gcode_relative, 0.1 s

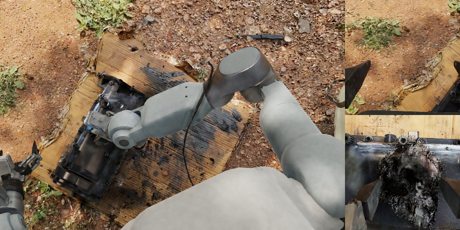R 384 158 102, 29 31 -90, 71 -70 -1, 68. L 408 387 234, 79 -15 -60, -16 -99 4, 101. Camera 124 9 1341, 16 -7 -98, -41 -91 0

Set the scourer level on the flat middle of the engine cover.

T1 G91 G1 X0.0 Y0.2 Z-0.7 A0.0 B0.0 C0.0 S101.4
